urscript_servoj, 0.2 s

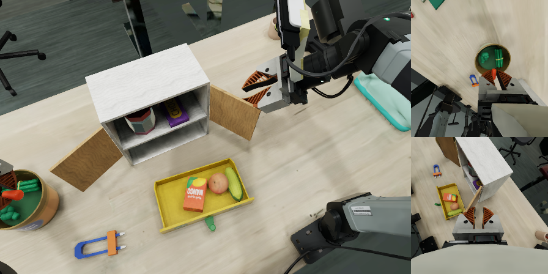R joints -11 76 69 -58 -42 -63, 316 -181 217, 42 61 -67, 86 -51 8, 26. L joints 16 118 111 -84 1 -42, 375 353 141, 1 -1 -100, 85 -53 1, 19. Camera 66 58 659, 41 -21 -89, -46 -89 0
servoj([-0.1916, 1.3304, 1.2013, -1.0182, -0.7398, -1.0933]) # right
rq_move(193) # right
servoj([0.2825, 2.0521, 1.9428, -1.4675, 0.0156, -0.7281]) # left
rq_move(211) # left

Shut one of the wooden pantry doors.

servoj([-0.0244, 1.1376, 1.0424, -0.8407, -0.5858, -0.6378]) # right
rq_move(207) # right
rq_move(221) # left
